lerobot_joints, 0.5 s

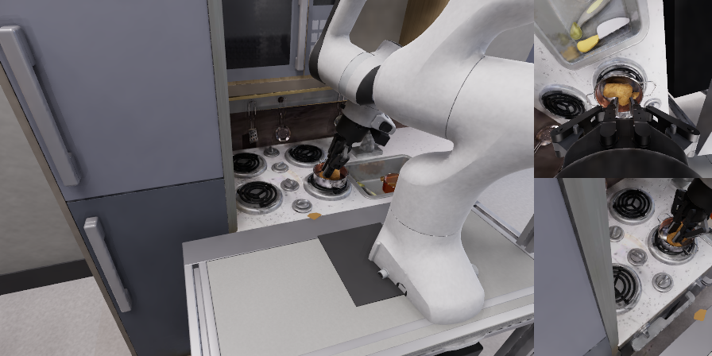R joints -63 8 62 -164 63 166 2, 330 8 131, 10 34 -94, -93 36 3, 21. Camera -308 359 588, 79 -22 -57, -27 -96 0
{"j1.pos": -63.4, "j2.pos": 8.4, "j3.pos": 61.7, "j4.pos": -164.2, "j5.pos": 63.5, "j6.pos": 165.9, "j7.pos": 1.8, "grip.pos": 25}

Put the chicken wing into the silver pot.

{"j1.pos": -63.2, "j2.pos": 12.3, "j3.pos": 59.7, "j4.pos": -163.0, "j5.pos": 61.1, "j6.pos": 167.8, "j7.pos": 0.8, "grip.pos": 41}
